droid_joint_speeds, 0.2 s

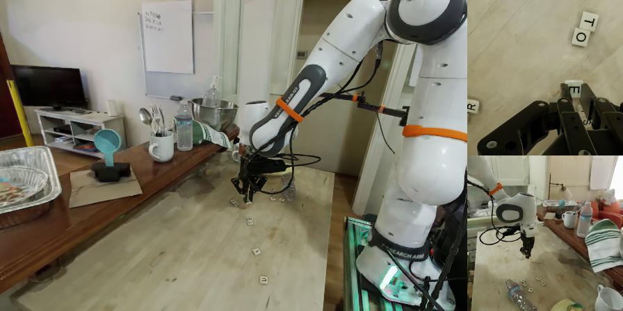R joints -8 3 -1 -148 1 151 36, 436 -63 52, -1 1 -100, 72 69 0, 17. Camera 223 631 521, 34 -86 -39, -92 -39 5

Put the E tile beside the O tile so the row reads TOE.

[0.03, 0.04, 0.02, -0.05, 0.00, 0.06, 0.22, 1.00]
